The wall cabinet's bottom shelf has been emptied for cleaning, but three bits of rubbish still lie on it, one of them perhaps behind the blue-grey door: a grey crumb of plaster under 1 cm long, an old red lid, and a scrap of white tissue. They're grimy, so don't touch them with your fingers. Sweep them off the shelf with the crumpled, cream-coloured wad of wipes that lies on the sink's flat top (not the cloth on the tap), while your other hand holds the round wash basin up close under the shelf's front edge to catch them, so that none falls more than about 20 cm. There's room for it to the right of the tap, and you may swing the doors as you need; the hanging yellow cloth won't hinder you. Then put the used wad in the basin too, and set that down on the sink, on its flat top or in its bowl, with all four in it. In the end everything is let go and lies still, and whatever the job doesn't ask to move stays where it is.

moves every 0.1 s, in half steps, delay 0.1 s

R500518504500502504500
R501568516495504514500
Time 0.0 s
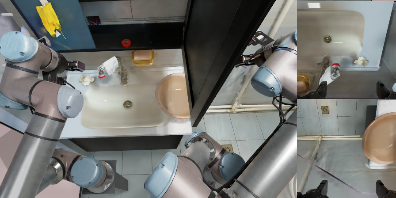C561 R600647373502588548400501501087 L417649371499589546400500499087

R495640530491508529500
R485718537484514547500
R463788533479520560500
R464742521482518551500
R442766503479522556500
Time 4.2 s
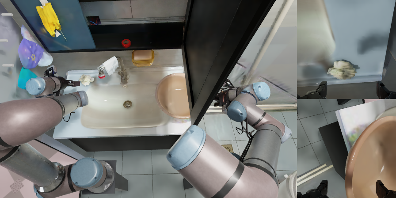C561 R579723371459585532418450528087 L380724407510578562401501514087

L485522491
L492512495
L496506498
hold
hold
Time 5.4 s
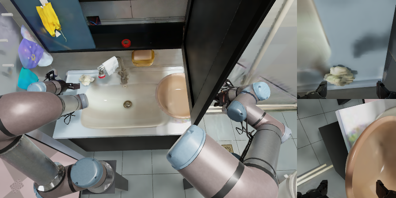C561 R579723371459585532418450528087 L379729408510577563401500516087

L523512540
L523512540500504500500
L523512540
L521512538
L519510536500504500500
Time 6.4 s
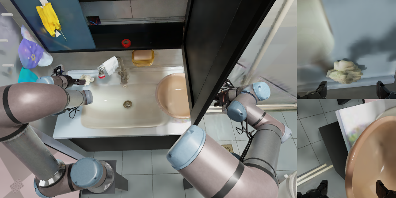C561 R579723371459585532418450528087 L385733418513577563402500519087

L510504521
L510504519
L509504517500502500500
L509504517
L509502515
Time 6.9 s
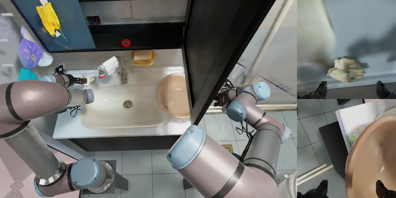C561 R579723371459585532418450528087 L387734421513577563402500520087

L509502513
L507502513
L507502511
L505502510
L505502510
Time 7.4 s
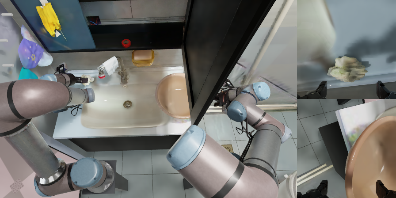C561 R579723371459585532418450528087 L388734423513577563402500521087

L505502510
L505502510500502500500
L505500510
L505500508
L505500508
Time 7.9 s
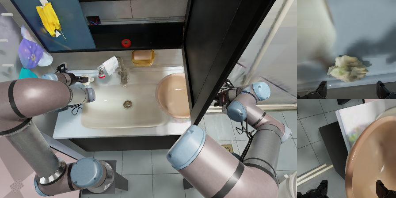C561 R579723371459585532418450528087 L388735424514577563402500521087

L505502508
L505502508
L505502508
L505500507
L503500506
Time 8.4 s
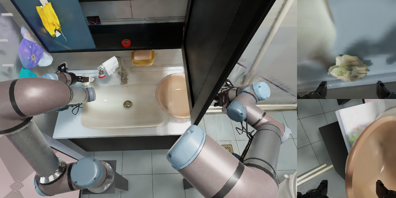C561 R579723371459585532418450528087 L389735425514577563402500522087

L502498504
L502498504
hold
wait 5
R496510504500500500492 L502508504504500500500
R492518505500500500492 L503514508508500499500
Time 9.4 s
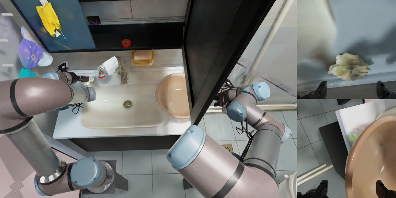C561 R579723371459585532418450528087 L389735426514577563402500522087

R489522507500500500492 L503518510510500499500
R487526509 L503522510510500497500
R487528509500500500484 L505524510510502497500
R487528509500500500485 L505524510510500497500
R489526509500500500485 L503522508510500497500
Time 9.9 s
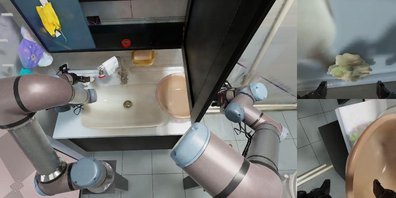C561 R578726372459585532418450528079 L390737427515574566402500522087

R489524509500500500485 L503522508510500497500
R489522507 L503520506508500499500
R489520507 L501518506508500499500
R492518505 L501516506506500499500
R492518505 L501514506506500499500
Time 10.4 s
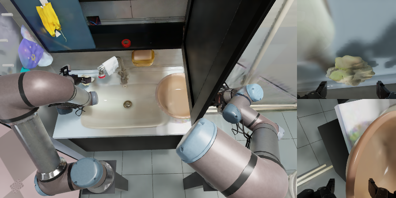C561 R576729373459585532418450528064 L390740429515570570402500522087

R493516505 L502514504
R493514505 L502512504506500499500
R494510503 L502508504
R496510504500500500493 L502508504
R496508504500500500494 L500506504
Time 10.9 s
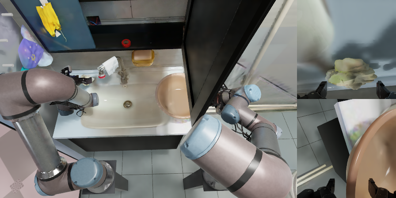C561 R575731374459585532418450528064 L391742430516568572402500522087

R496508504500500500494 L500506504504500498500
R496508504 L500506502
R496508502 L500506502
R496508502 L500506502
R496508502 L500506502
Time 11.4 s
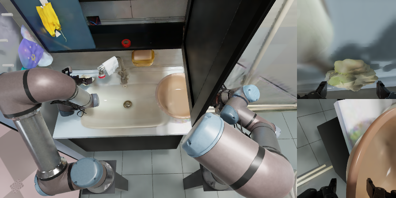C561 R575733374459585532418450528058 L391743430516567573402500522087

R496508502 L500506502504500498500
R496508504 L500506502
R496508504 L502506504
R496508504 L500508504
R496508502 L500508504504500500500
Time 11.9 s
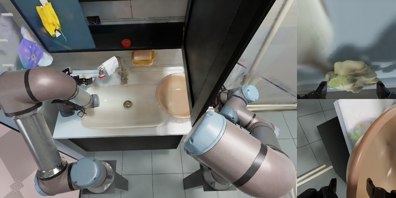C561 R574734375459585532418450528058 L391744431517566574402500522087

R496506502 L500506502
R496504502500500500460 L500504502502500500460
R498502502500500500460 L500502500502500500460
R498502502500500500460 L500502500500500500460
hold
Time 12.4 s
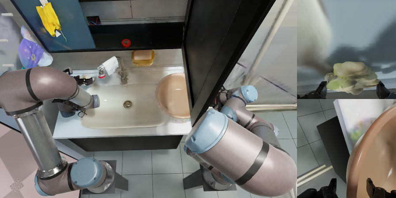C561 R574735375459585532418450528051 L391745431517565574402500522082

R498500500500500500460 L500502500500500500460
R498500500500500500471 L500500500500500500460
R500500500500500500482 L500502500500500500460
R500500500500500500482 L500500500500500500460
R500500500500500500484 L500500500500500500460
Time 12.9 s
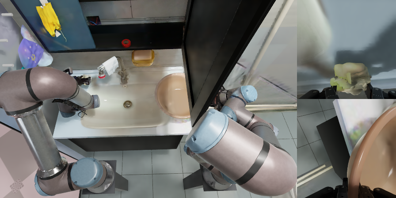C561 R574735375459585532418450528016 L391745431517565575402500522050

R500500500500500500484
R500500500500500500484
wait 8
R500482500
R498464502
R487426515502498502490
R475394528
R458372544503498506490
R445358557503498508490
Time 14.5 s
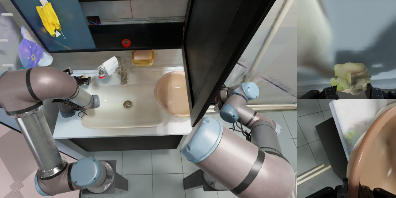C561 R572728376458585532418449528016 L391745431517565575402500522050

R436350567503496510490
R429348572503496510490
R445382555503496508490
R443384557503496508490
R443384557503498508490
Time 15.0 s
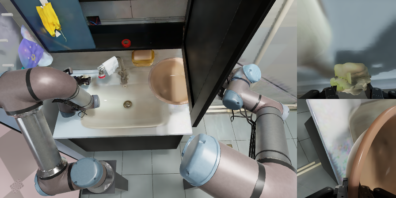C561 R564707385454583532420445526016 L391745431517565575402500522050

R447394554503498508490
R452404548503498508490
R465432533501498506490
R478456522
R489476513
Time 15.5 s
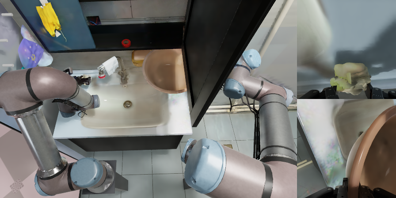C561 R556693392450580533422442524016 L391745431517565575402500522050

R495488508
R498492504
R498496502
hold
hold
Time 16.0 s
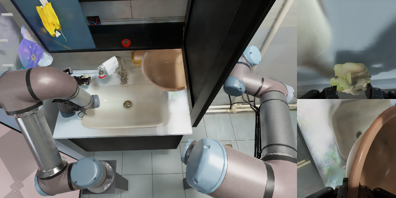C561 R555691393449580533423441524016 L391745431517565575402500522050

hold
L501482494
L499464488
L500424474
L502390460500498500490
L509362445502496500490
L514346431502494498490
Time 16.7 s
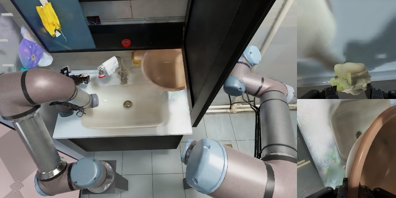C561 R555691394449580533423441524016 L391737429516565575402500522050

L521340424502492498490
L527338418502490498490
L522376436502492500490
L524376434502492500490
L524374430502492500490
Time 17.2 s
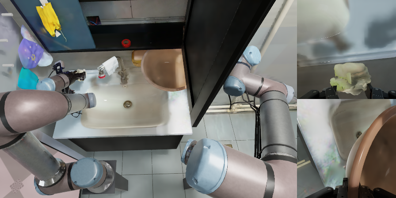C561 R555691394449580533423441524016 L394714418514564576402500518050

L533362425502490500490
L541352419504488498490
L555350419504488498490
L565350417504486498490
L554386436502490500490
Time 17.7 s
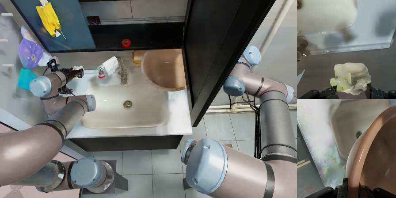C561 R555691394449580533423441524016 L399693408510562578401500513050

L566390439502490500490
L576392440504488500490
L594388440504488500490
L610384439504486500490
L622388440504484498490
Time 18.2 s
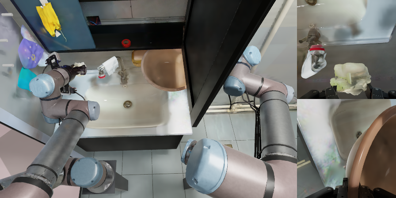C561 R555691394449580533423441524016 L411675398505561579400500507050

L630390441504484498490
L615406452506486499490
L598422458506488501490
L567446472504492500490
L542464484
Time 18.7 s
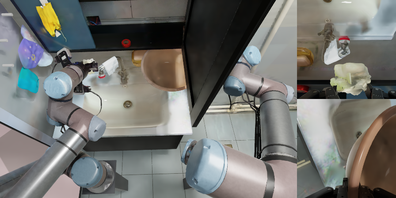C561 R555691393449580533423441524016 L428661390499560580400500499050

L521480492
L510488497
L504494498
L502496500
hold
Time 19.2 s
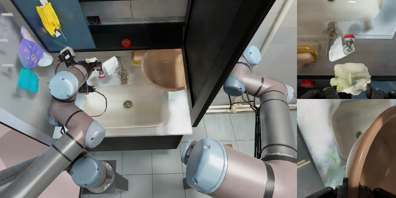C561 R555691393449580533423441524016 L432657389498559581400500498050

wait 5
L509498507500502500490
L536490525498510500490
L576478553498518500490
L623468589496530500490
L668464623496540500490
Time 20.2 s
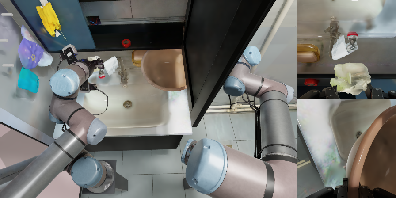C561 R555691393449580533423441524016 L436656392501559581400500501050

L705466655498548498490
L668476627498540498490
L684488641500544498490
L692502649502546498490
L703514658504550498490
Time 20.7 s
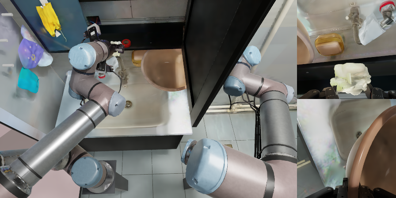C561 R555691393449580533423441524016 L462651411518560578402501522050

L662516627504540500490
L652526620506538501490
L629530604506532501490
L603528583506526501490
L573522559504518498490
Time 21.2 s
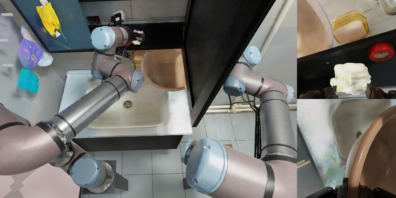C561 R555691393449580533423441524016 L487654431534559573409500542050

L545514534502512500490
L525508518502506500490
L511504507
L506502503
hold
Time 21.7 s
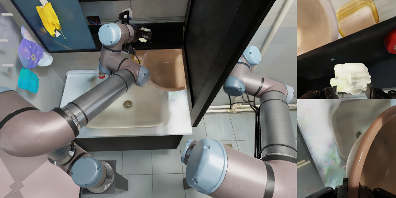C561 R555691393449580533423441524016 L494656437539557572412500548050

hold
hold
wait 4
L498512498494500501490
L498522496490500503490
L499534494485500507490
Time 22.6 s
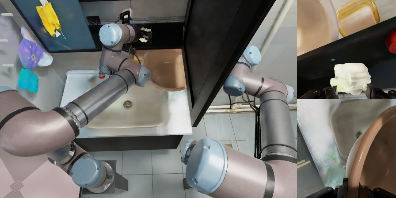C561 R555691394449580533423441524016 L494657437539558572412499548050

L499540494483500509490
L499542494487500507490
L500540496492500505490
L507530495
L511522493
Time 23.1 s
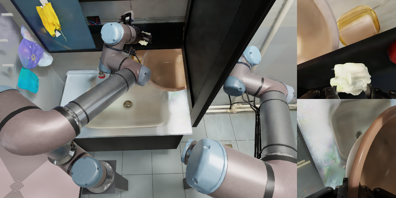C561 R555691394449580533423441524016 L494662436537564568412500548050

L521514488
L529508485
L536508479
L540506477
L542504476
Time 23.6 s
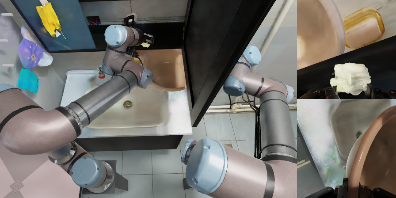C561 R555691394449580533423441524016 L497664434537564567412499548050

L542504474
L542504474
L544502474
L544502474
L544502474498502500490
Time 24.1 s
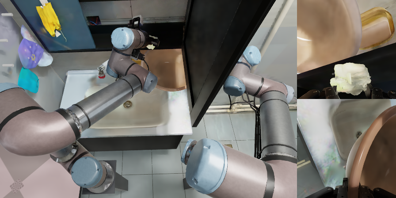C561 R555691394449580533423441524016 L504664431537564567412499548050

L544502474
L544502476
L544502476500504500490
L532502481
L527500484
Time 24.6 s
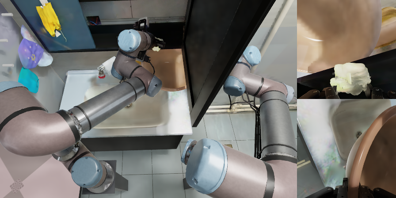C561 R555691394449580533423441524016 L510664427537564567413500549050

L521498486
L515472471
L510444455
L505420440
L504402430
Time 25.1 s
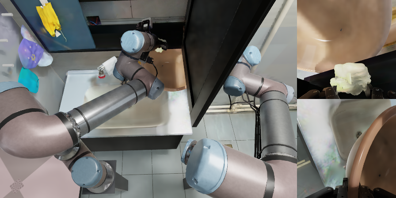C561 R555691394449580533423441524016 L514661423538564566413499550050

L501418444
L500442460
L500466478
L499482490
L500490496
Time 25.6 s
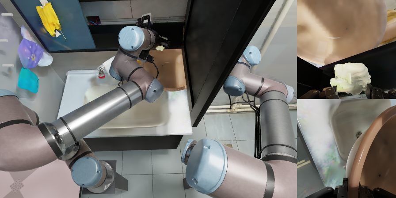C561 R555691394449580533423441524016 L514651416538564566413499550050

L500494498
L500496498
hold
hold
hold
